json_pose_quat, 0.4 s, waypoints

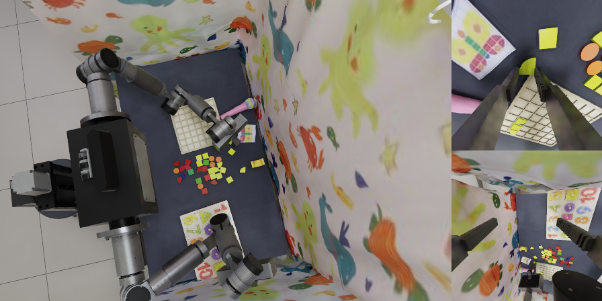R 376 -374 319, 28 -1 -96, -96 1 -28, 92. L 401 111 29, 0 1 -100, -84 -54 -1, 23. Camera 317 -184 1439, 4 17 -98, 98 -22 0
{"right": {"position": [0.376, -0.374, 0.319], "rotation": [0.099, -0.696, 0.704, -0.104], "gripper": 0.092}, "left": {"position": [0.401, 0.111, 0.029], "rotation": [0.004, -0.878, 0.479, 0.001], "gripper": 0.023}}

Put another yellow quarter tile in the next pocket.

{"left": {"position": [0.369, 0.152, 0.031], "rotation": [-0.002, -0.795, 0.606, -0.003], "gripper": 0.000}}
